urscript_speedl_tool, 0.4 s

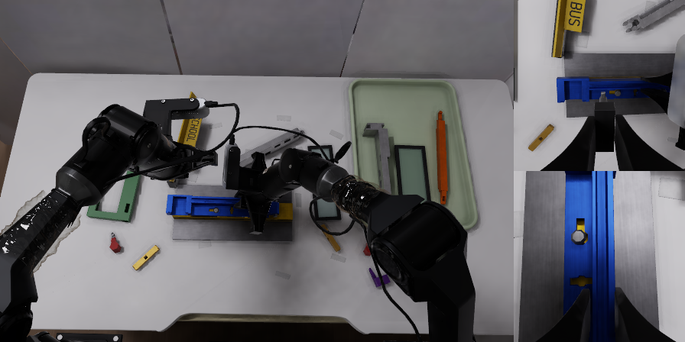R -28 876 282, -51 86 1, 2 0 100, 14. L -129 711 287, 13 98 17, 99 -13 0, 12. Camera 929, 1 93 37, 100 -1 0

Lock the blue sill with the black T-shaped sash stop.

speedl(in_tool([-0.021, -0.002, -0.012, 0.00, 0.00, 0.00]), a=5) # right
rq_move(255) # right
speedl(in_tool([0.000, 0.000, 0.000, 0.00, 0.00, 0.00]), a=5) # left
rq_move(255) # left
